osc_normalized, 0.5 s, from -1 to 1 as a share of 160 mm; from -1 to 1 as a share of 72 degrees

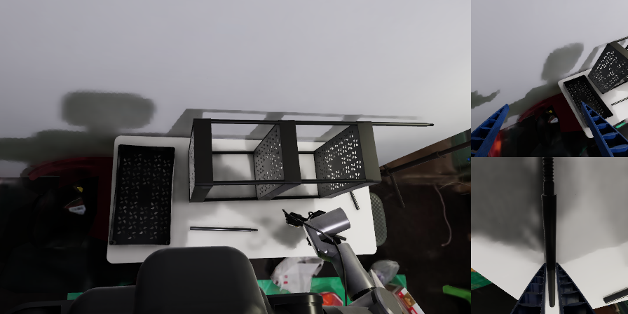R 201 -514 15, 1 -29 -96, 94 -32 11, 12. L 243 420 545, 77 -30 -56, -37 -93 -2, 101. Camera 147 1 1196, 26 -18 -95, -3 -98 18

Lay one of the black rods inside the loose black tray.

[-0.001, 0.134, 0.282, 0.183, 0.005, 0.048, 1.00, 0.000, 0.000, 0.000, 0.000, 0.000, 0.000, -1.00]
